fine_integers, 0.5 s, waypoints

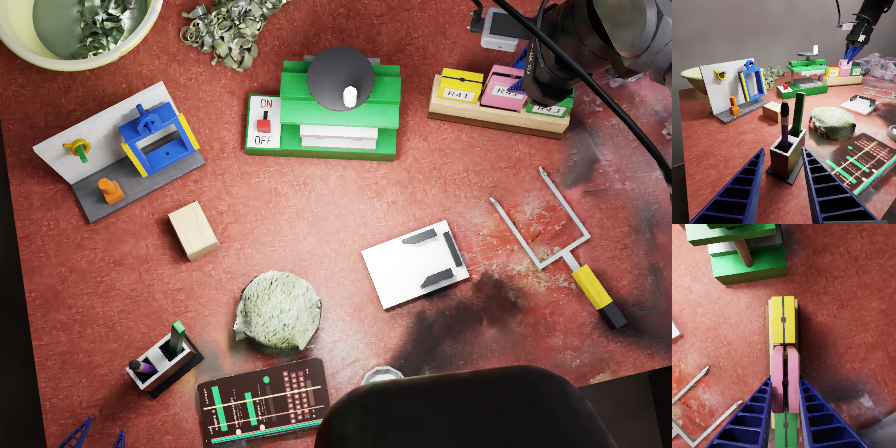R 534 -245 112, 12 35 -93, 96 -29 2, 26. L 155 304 122, 88 -48 -6, -48 -88 2, 40. Camera 133 36 1120, 23 -3 -97, -12 -99 0
53397,-24462,11212,-23247,-17212,-4626,2631,15547,30404,12210,20037,-4851,18722,3984

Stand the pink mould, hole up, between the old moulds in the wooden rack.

53353,-24387,10841,-23240,-17200,-4592,0,15545,30439,12235,20017,-4862,18747,3980
